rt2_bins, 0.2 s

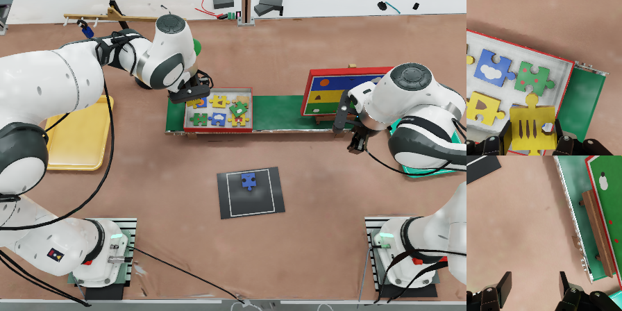R 292 -327 217, 3 -4 -100, 94 -33 4, 61. L 481 201 174, 1 3 -100, -26 96 2, 51. Camera -39 29 1042, 32 3 -95, -1 -100 -3

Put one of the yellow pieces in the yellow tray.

0 129 147 128 126 128 139 79 126 149 126 128 128 143 225
